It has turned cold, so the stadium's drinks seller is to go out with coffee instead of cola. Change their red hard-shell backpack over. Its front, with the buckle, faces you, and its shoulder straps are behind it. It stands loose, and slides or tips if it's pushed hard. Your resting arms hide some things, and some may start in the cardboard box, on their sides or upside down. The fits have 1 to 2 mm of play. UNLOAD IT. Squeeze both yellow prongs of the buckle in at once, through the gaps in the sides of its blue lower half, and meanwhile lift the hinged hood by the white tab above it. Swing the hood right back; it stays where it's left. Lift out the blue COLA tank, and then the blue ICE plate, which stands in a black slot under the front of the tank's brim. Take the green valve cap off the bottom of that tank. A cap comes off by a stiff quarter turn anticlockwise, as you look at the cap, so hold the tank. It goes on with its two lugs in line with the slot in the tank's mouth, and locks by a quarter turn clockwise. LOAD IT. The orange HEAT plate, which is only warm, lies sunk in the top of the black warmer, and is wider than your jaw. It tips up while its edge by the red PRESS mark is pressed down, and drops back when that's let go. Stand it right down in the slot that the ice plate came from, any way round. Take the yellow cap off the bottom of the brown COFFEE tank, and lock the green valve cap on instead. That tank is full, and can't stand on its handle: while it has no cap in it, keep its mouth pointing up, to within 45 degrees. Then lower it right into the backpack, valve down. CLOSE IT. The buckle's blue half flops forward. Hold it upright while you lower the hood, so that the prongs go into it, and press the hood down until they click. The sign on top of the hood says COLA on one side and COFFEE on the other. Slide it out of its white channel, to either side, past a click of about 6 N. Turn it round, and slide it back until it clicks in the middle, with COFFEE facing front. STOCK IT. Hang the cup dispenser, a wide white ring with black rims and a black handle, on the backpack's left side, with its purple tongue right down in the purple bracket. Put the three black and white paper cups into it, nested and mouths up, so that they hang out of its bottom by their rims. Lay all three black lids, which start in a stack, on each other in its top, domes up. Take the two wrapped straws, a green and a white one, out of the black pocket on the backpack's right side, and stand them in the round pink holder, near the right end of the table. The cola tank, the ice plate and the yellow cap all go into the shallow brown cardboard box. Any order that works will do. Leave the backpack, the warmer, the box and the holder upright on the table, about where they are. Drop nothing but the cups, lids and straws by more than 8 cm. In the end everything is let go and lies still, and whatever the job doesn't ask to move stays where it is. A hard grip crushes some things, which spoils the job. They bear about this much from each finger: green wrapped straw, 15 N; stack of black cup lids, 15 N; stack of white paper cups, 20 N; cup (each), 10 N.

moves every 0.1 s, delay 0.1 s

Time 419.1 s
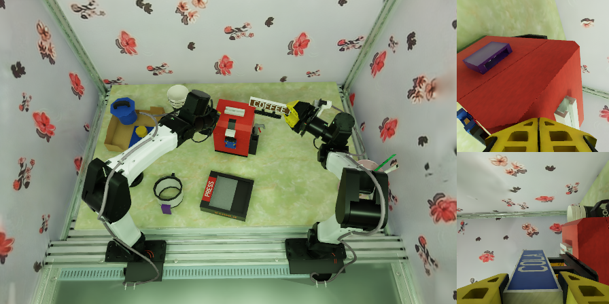C560 R544676392422495563492600498035 L487692394539564566536423553000

L495523493493500505500
L495523493493500505500
L495523493493500505500
L495523493493500505500
L495523493493500505500
L495523493493500504500
R499501501 L495523493493500504500
R497502501 L495523493493500505500
R495506501501499500490 L495523493493500505500
R494509501501498499490 L495523493493500505500
R491511502 L495523493493500505500
R490509501 L495523493493500505500
